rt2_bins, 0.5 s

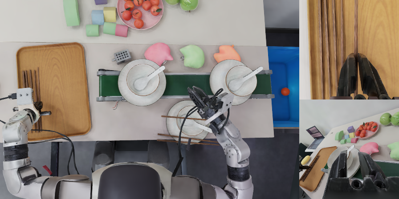R 274 -187 236, 80 57 -21, 41 -76 -51, 17. L 248 345 41, 46 4 -89, 11 -99 2, 5. Camera 162 1 934, 12 -8 -99, 0 -100 8

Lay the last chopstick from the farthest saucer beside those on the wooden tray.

0 128 128 128 128 128 128 201 128 128 128 128 128 128 255
